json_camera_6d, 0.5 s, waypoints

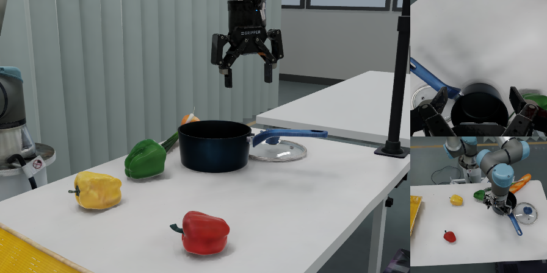R 88 -105 1063, 5 97 26, -90 15 -40, 88. Camera 403, 0 -96 -27
{"arm": {"position": [0.088, -0.105, 1.063], "rotation": [0.425, 0.212, -0.880, -0.904, 0.153, -0.400], "gripper": 0.088}}

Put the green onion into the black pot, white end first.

{"arm": {"position": [0.042, -0.108, 1.123], "rotation": [0.286, 0.255, -0.924, -0.958, 0.109, -0.267], "gripper": 0.071}}
